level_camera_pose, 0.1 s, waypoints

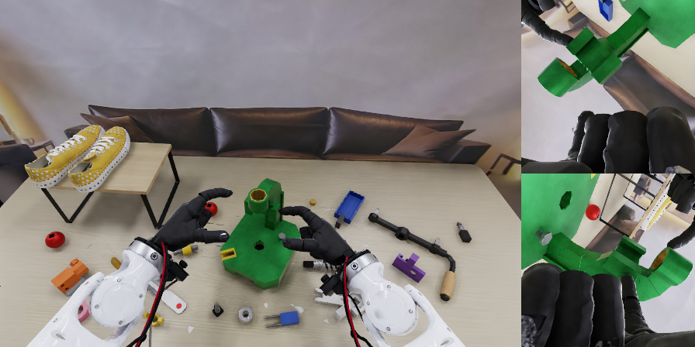R 47 526 350, -100 0 6, -6 -36 -93, 93, tips -82 -78 192, -63 -199 207, -42 -128 96, -29 -131 86, -8 -124 83. L -78 493 363, 100 8 6, -6 7 100, 97, tips -64 85 198, -44 207 195, -28 134 93, -16 135 89, 2 128 78. Camera 686, -1 69 73, 100 1 0
R512632337400500506494464407093t500500500i500500500m500500500r500500500l500500500 L480623341600508506494507600097t500500500i500500500m500500500r500500500l500500500

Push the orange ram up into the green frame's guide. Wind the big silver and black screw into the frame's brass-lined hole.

R512632337400504506493465406085t503497502i503502500 L477624340600508506494507600086t505504502i504496500
